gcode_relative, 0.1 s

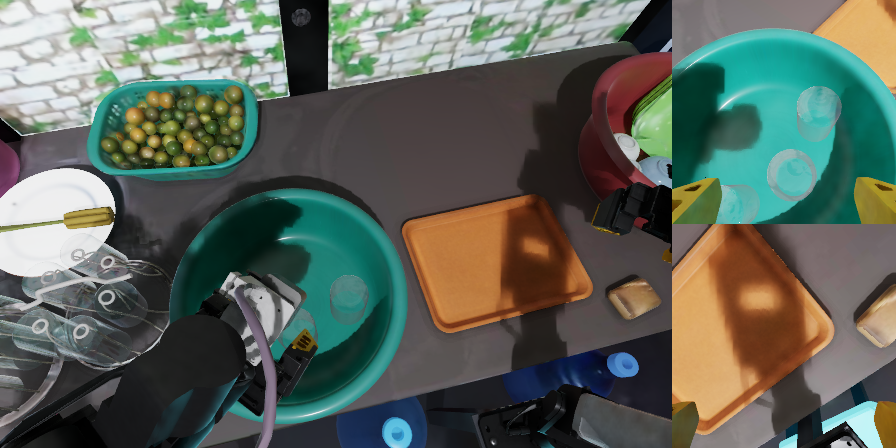R 218 -454 207, 21 -5 -98, -63 -77 -10, 90. L 205 59 255, 54 -49 -68, -72 -70 -6, 67. Camera 103 9 700, 42 -9 -90, -21 -98 0

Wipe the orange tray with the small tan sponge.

T1 G91 G1 X-2.8 Y-5.0 Z-4.9 A0.5 B0.6 C-1.8 S84.4
T2 G91 G1 X-2.6 Y-13.5 Z-3.4 A-0.3 B-0.9 C-2.1 S66.0
